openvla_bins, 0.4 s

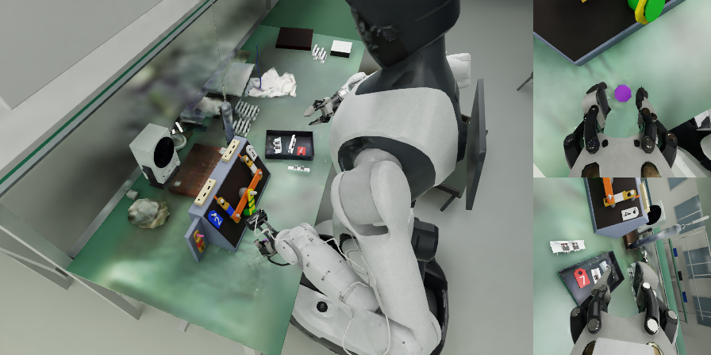R 170 -234 1193, -85 53 1, -50 -79 -37, 36. L -2 226 1027, -37 18 91, 75 -52 40, 47. Camera 995, 0 -62 -79

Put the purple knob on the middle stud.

128 128 128 128 128 128 77 128 134 135 128 128 128 101
